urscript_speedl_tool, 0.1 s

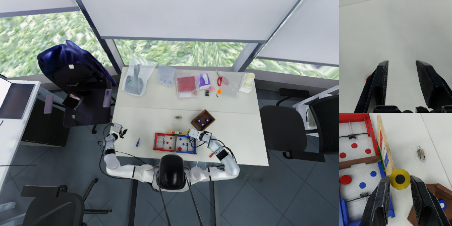R 149 962 190, -60 70 39, 35 -21 91, 25. L -326 1045 231, 31 70 64, 92 -5 -39, 37. Camera 1122, 1 95 32, 100 -1 0

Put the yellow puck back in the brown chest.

speedl(in_tool([-0.037, 0.129, -0.070, -0.24, -0.04, 0.49]), a=5) # right
rq_move(255) # right
speedl(in_tool([-0.121, -0.089, -0.030, 0.40, -0.20, -0.31]), a=5) # left
rq_move(144) # left
